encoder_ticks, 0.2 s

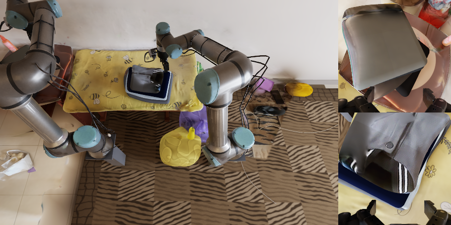R joints 118 -64 87 -113 -90 99, 515 19 203, 1 1 -100, 95 31 1, 88. L joints 105 -74 77 -97 -70 77, 542 779 380, -3 33 -94, 88 46 13, 87. Camera -277 -23 1168, 42 0 -91, 1 -100 0
3386,1320,3032,764,1025,3178,88,3247,1206,2926,950,1246,2928,87

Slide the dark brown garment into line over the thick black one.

3386,1320,3032,764,1025,3178,87,3251,1100,3080,810,1237,3186,87
